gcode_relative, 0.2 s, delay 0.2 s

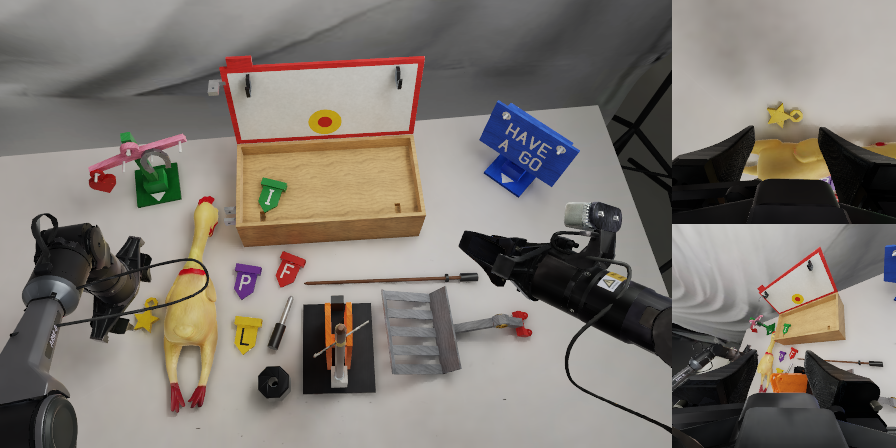R 318 -166 339, 67 58 -45, 15 -71 -68, 56. L 373 339 75, 0 1 -100, 96 -26 0, 78. Camera 94 30 899, 43 -4 -90, -9 -100 0

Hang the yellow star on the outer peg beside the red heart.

T1 G91 G1 X0.0 Y0.0 Z0.0 A0.0 B0.0 C0.0 S57.8
T2 G91 G1 X-0.1 Y0.2 Z-2.1 A0.0 B0.0 C0.0 S78.1
